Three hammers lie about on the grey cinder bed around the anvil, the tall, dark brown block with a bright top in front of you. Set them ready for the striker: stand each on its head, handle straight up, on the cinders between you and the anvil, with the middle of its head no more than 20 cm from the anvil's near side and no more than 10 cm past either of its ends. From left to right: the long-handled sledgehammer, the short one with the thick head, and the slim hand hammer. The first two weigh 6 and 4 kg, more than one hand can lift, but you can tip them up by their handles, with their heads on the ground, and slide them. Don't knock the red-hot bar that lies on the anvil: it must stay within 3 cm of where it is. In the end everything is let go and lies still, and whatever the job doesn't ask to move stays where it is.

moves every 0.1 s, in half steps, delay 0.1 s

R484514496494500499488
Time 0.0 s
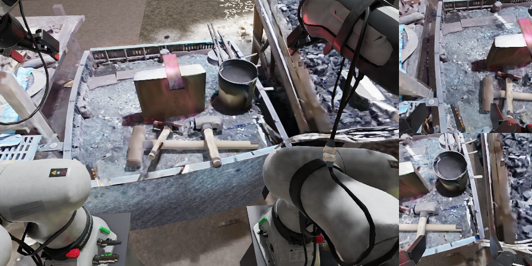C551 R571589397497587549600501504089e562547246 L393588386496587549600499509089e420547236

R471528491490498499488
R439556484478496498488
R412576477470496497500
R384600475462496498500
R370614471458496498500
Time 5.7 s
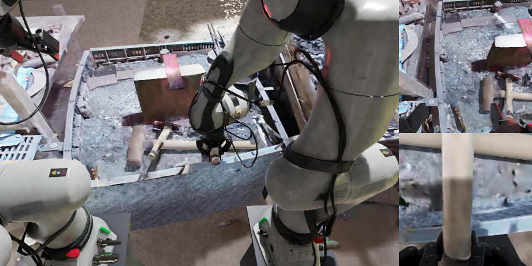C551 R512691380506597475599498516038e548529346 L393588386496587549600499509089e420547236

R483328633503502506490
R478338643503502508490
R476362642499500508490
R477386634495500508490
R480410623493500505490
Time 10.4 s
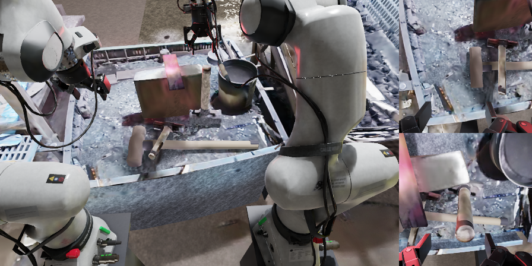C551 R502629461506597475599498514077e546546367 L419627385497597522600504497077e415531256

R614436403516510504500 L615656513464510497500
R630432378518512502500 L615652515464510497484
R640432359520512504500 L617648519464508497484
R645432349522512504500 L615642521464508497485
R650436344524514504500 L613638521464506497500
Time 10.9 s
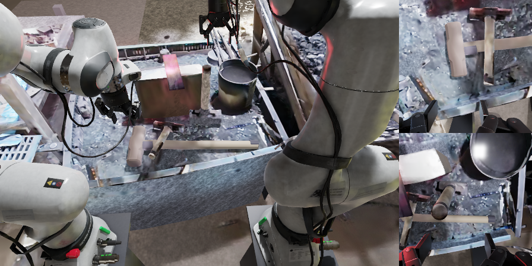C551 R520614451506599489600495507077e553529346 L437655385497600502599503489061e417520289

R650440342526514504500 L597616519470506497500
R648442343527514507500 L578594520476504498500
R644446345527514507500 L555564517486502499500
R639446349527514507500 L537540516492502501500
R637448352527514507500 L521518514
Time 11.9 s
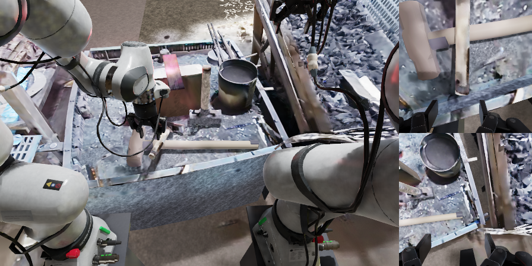C551 R569582413505597523599498488077e562524279 L451674387499599485599499485061e421522321

R623462373530510499500 L504496504
R612468382528510499500 L504496502
R586484400520508498500
R564498416514506497500
R543514434508502497500
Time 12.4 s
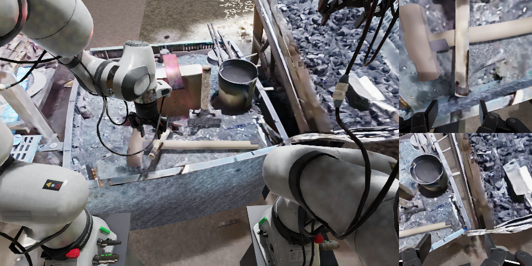C551 R589570398507592540598501481077e560535258 L452673387498599486599500485061e421522321

R529522449504502496500
R518530460
R509532465
R507534469
R505534468
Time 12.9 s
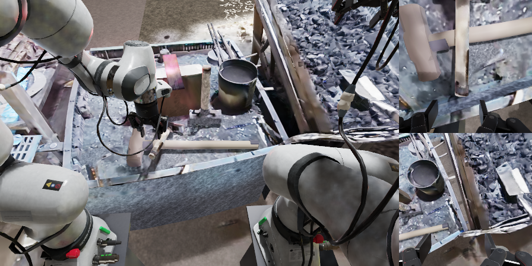C551 R592568395508590542598501480077e559539253 L452673387498599486599500485061e421522321

R505534468
R505534468
R503532470
R500526476
R497516486
R496508496
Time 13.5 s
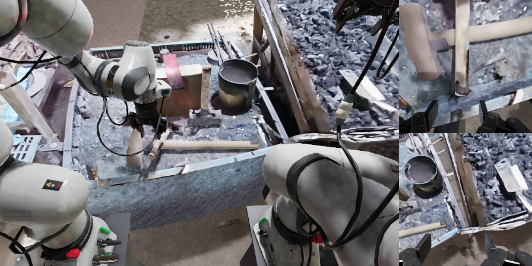C551 R593572391508591541598500480077e557541251 L452673387497599486599500485061e421522321

R498500504
R499498508
R501496508
R501498508
R503498508
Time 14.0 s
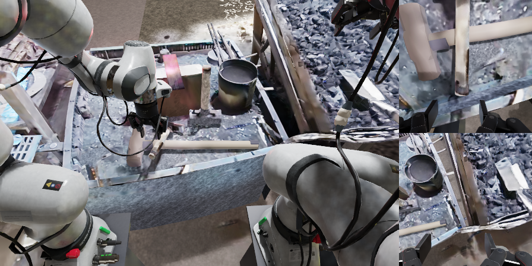C551 R592573390509590542598499480077e556543250 L452673387497599486599500485061e421522321

R503498508
R503498506
R501500506
R501500506
R501500506
R502500504
R502498504
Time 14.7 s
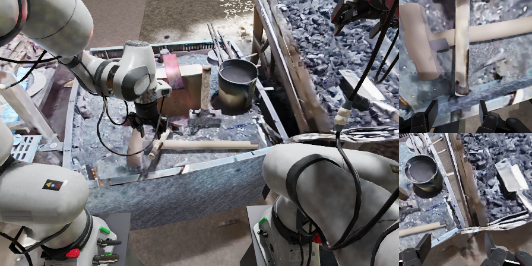C551 R592573391509590542598499480077e556542250 L452673387497599486599500485061e421522321

R502496502
R502494500
R500496500
hold
hold
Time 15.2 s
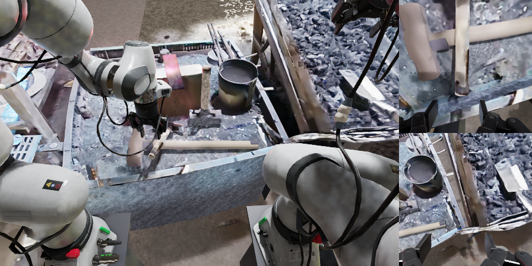C551 R593572392509590542598499480077e557541251 L452673387497599486599500485061e421522322

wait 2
L498524500
L498546500
L498582496
L503614492
L505628488
L509628487
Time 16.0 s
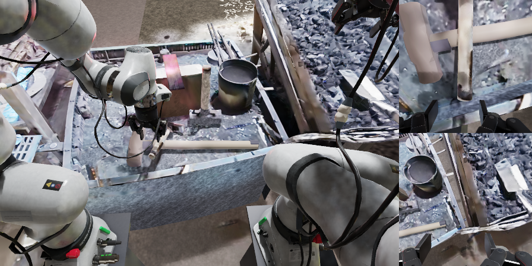C551 R593572391509591541598499480077e557541251 L450682387496599487599502485061e422524328

L511612489
L515592493
L516570500
L516556504
L516540506502500496460
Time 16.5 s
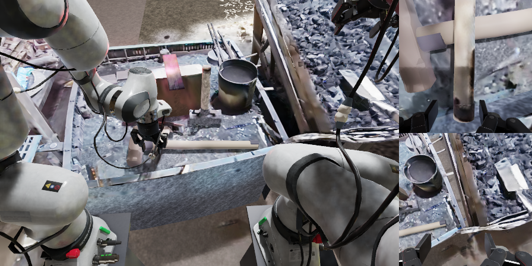C551 R593572391509591541598499480077e557541251 L450695385497599485599501485061e423530341

L514530503502500498460
L512524503502500498460
L512522503502500498460
L510522501502500498468
L510522501502500498468
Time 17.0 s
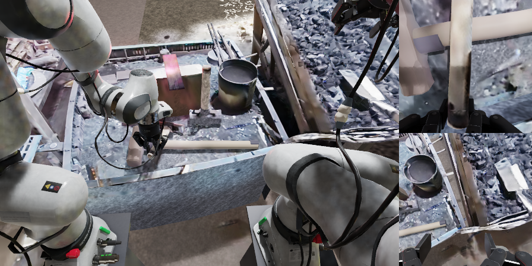C551 R593572391509591541598499480077e557541251 L450696385497599485599501485032e424532342

L510522501502500498468
L510522501
L510522501
L510522501
L510522501
L511502509504500496490
L512484517506500497490
L513454527511500495490
L514426538515500495490
L517398548519500494490
L515380556521498494490
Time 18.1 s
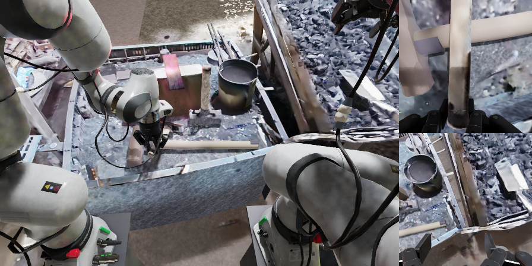C551 R593572391509591541598499480077e557541251 L452692387496599488599502484031e423530339

L512376563521498494490
L508382563519498494490
L510400565515500493490
L512418565511500495490
L513434572509500495490
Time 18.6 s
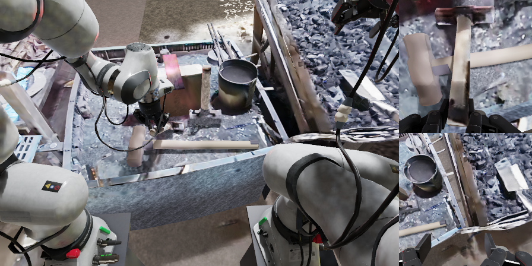C551 R593572391509591541598499480077e557541251 L453674402498600501599502485031e422524328

L517444578509500495490
L517452590509500495490
L518458600511502493490
L516468600511502495490
L517478598509504495490
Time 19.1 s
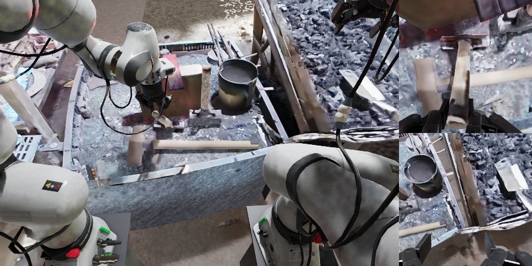C551 R593572391509591541598499480077e557541251 L456664416500600508599501487030e421524327

L513468574
L509456551498504498490
L507434531488504501490
L506408519478504502490
L509398513476504500490
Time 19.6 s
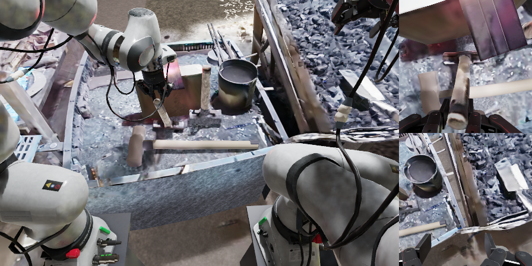C551 R593572391509591541598499480077e557541251 L456659424498600504599503487030e421525330

L515398511478504498490
L521420510486504495490
L520452498491504493480
L521486490493504491493
L500500500500500500500
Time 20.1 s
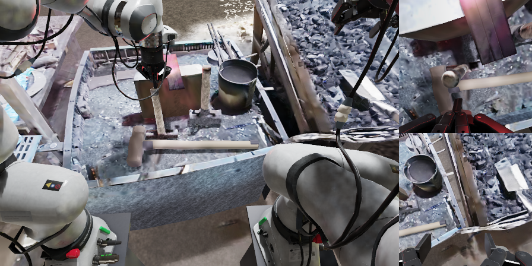C551 R593572391509591541598499480077e557541251 L455645427495600498599505486000e421524328

L500500500
hold
hold
hold
L498504500500500498540
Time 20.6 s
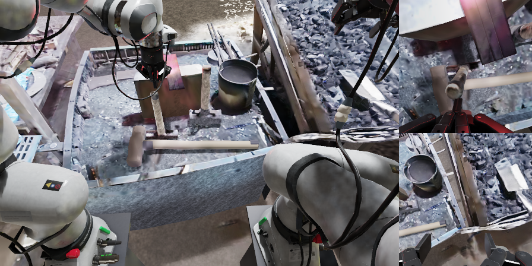C551 R593572391509591541598499480077e557541251 L455645427495600498599505487000e421524328

L496506500502500498540
L492512499504500496540
L490518499505500494540
L486526497507500493537
L485532492509502491525
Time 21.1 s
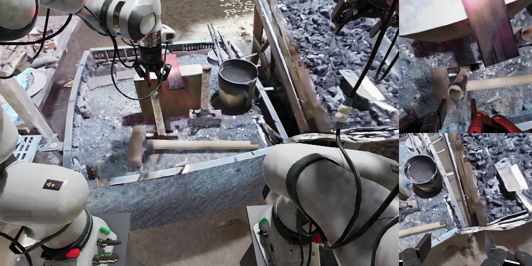C551 R592572391509591541598499480077e557542251 L454646428495600499599504488049e421524328

L485530490507502489513
L487526489507504491500
L493514487505504490500
L501506488503502492500
L505502486501502492500
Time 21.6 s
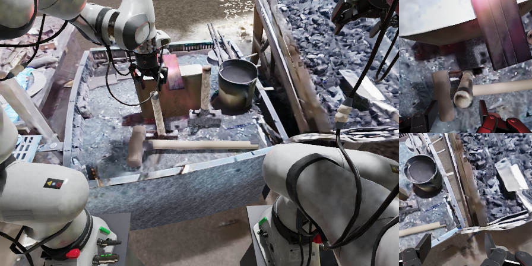C551 R592572391509591541598499480077e557542251 L450650429497600503599503488062e420524329

L507500487501502492500
L507500487501502492500
L507500487501502492500
L505500486501502494500
L503500490
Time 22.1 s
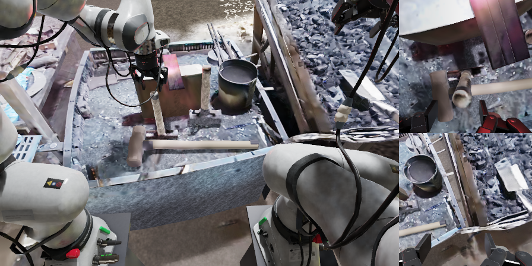C551 R592572391509591541598499480077e557542251 L451650428500600503599501488062e420524328

L501500494
hold
hold
hold
hold
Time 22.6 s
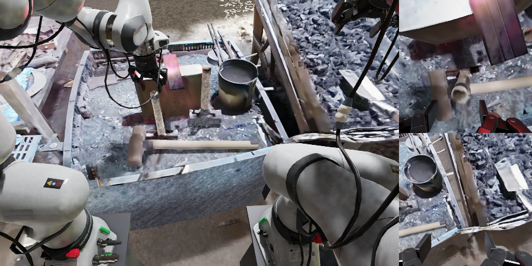C551 R592572391509591541598500480077e557542251 L451650427500600503599500487062e420524327

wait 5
L501520506
L503538510
L503556510
L503574510
L501582508
L501582508
L499568508
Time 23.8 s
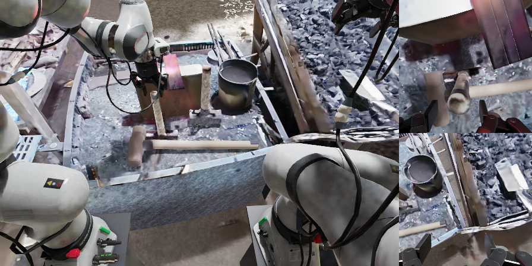C551 R592572391509591541598500480077e557542251 L452659427502600503599498488062e420525332

L499554508
L497534508502502504460
L497520508501502506460
L497512506501502506460
L497510506501502506460
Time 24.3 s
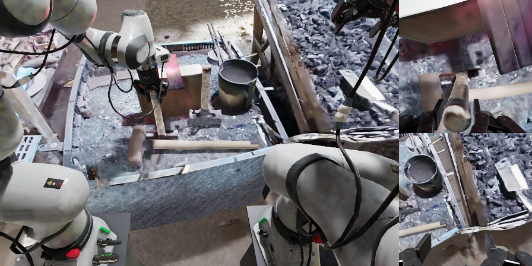C551 R592572391509591541598500480077e557542251 L452665428503600503599497488031e420527336

L497510506501502506468
L497510506501502506468
L497510506501502506468
L497510506
L498510504
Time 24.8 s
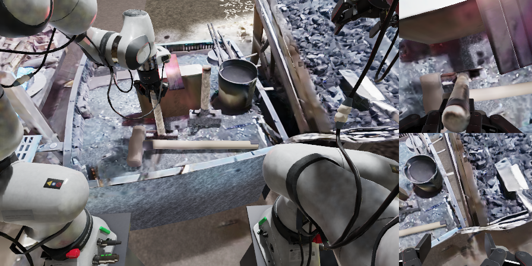C551 R592572391509591541598500480077e557542251 L452665428501600503599499487032e420527336

L498510504
L498510504
L498510504
L500510504
L500510502
L500510502
L500510502
L500510502
L500510502
L500510502
L500510502
L500510502
L500510502
L500510502
L500510502
L500500502
L502490502
L504470500
L506450499
L515426493
L521402486
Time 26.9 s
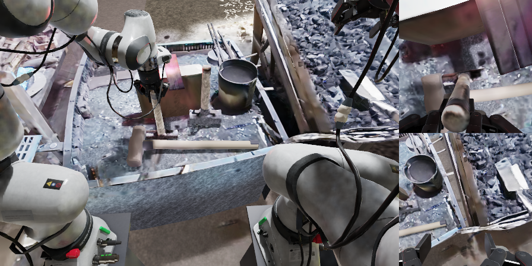C551 R592572391509591541598500480077e557542251 L452665428500600504599500487032e421527335

L546384480
L568368478
L600370484504494496490
L620382485506492497490
L632398489504492496490
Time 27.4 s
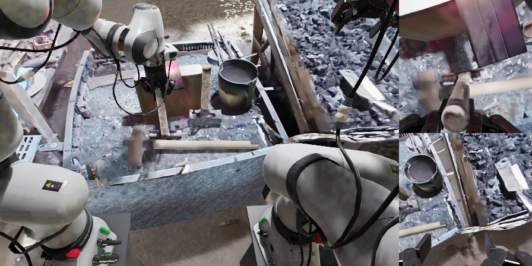C551 R592572391509591541598500480077e557542251 L462659425499600501599501488032e423527334

L633412493504492496490
L629422500502492496490
L625432512502492498490
L624438522502494498490
L626442530502494498490
